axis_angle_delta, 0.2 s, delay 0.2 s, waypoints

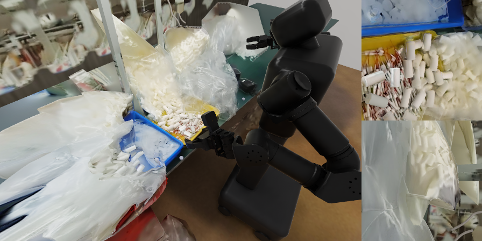R 370 -449 219, 90 34 -27, 35 -94 0, 94. L 265 331 96, 79 -23 -57, -29 -96 -1, 94. Camera -10 805 765, 41 -56 -72, -81 -59 0

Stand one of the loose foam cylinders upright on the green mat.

left position: 1.0 -0.4 0.2; rotation: 0.20 0.45 -0.87 17.3; gripper: 7.6
